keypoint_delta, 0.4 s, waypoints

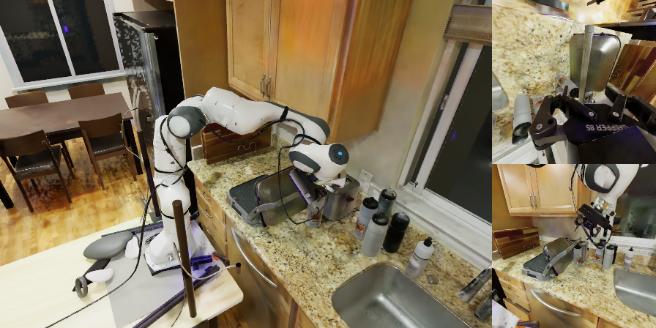R 244 729 944, -10 82 57, -49 -54 69, 84. Camera 1085, 0 54 84, 100 0 0

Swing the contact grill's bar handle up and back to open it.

R500502498503502498499497504
